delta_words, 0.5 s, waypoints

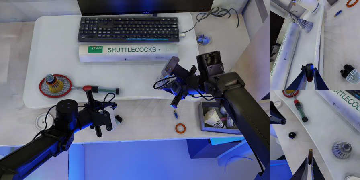R 101 726 356, -67 69 27, 50 15 85, 7. L -85 800 323, 75 37 55, 16 71 -69, 15. Camera 909, 0 90 43, 100 1 0

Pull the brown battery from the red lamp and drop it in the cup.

R right 106 up 7 away 43 tipnear 2 cw 11 tipright 34 close 7 L away 1 tipaway 0 close 15
